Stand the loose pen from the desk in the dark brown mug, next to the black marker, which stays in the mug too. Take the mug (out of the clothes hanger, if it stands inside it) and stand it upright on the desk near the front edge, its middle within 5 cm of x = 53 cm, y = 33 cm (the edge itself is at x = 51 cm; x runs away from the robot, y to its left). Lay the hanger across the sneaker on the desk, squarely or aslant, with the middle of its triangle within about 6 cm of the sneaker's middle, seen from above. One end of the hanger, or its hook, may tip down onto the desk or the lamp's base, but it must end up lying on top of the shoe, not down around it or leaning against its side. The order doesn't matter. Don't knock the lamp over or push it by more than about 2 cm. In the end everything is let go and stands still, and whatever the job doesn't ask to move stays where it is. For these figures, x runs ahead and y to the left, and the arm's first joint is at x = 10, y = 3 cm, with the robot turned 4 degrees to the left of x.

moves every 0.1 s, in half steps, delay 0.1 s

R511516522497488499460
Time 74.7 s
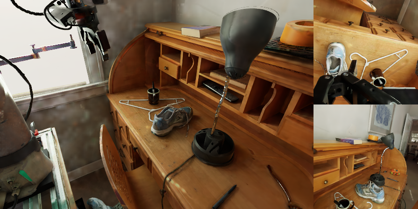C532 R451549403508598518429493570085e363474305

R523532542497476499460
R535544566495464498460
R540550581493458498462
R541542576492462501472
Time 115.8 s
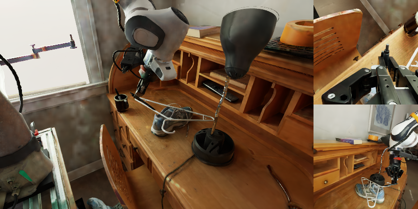C532 R480587404456587523514481597008e418463348

R456476573504516516493
R455476576505518517493
R450476586504522520493
R461480571504516516493
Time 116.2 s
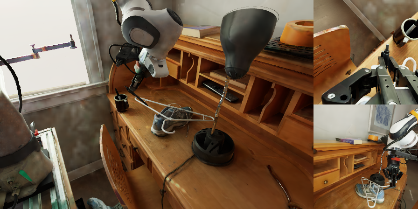C532 R473585413452583527522482596008e417463349

R460484574502516516493
R458484579503518518493
R454486589504522520493
R465490574502516516493
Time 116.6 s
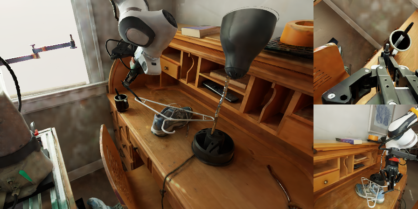C532 R467583423448579531531484594008e417463350

R464494577503516518493
R464494583501518519493
R460494595502520523493
R471494578502516516493
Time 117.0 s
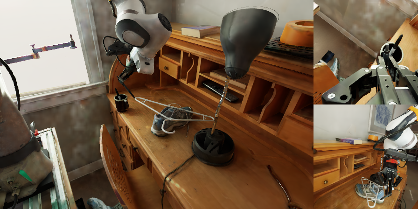C532 R460583432444575535539487591008e417463353

R472496582502516516493
R472498586503520518493
R465500598502522521493
R476502580501518514493
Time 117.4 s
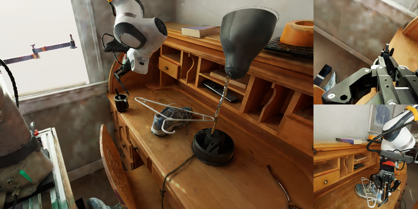C532 R453582442440569539546490588008e418464356

R477508584500518515493
R482510585501518514493
R483510586501520514493
R487512581501518513493
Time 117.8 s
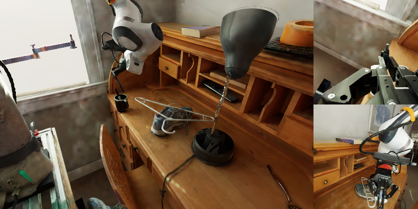C532 R448582451436564543552494585008e419466359

R493510565499516509493
R499514556500514506493
R503514551500514506493
R504516548502514506493
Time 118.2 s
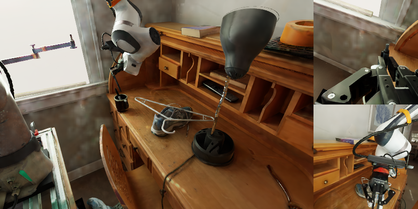C532 R444584458435561546556498583008e421467363

R505516545502512506493
R504516543501512504493
R505514541501510504493
R505514541501510504493
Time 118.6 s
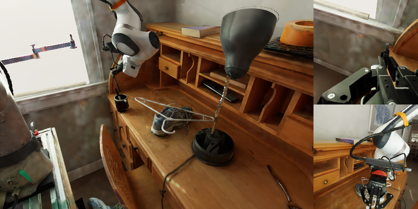C532 R443586461434559548558499581008e422468365

R505512539501510502493
R508510536501510502493
R508506531500510500493
R511504528500508500493
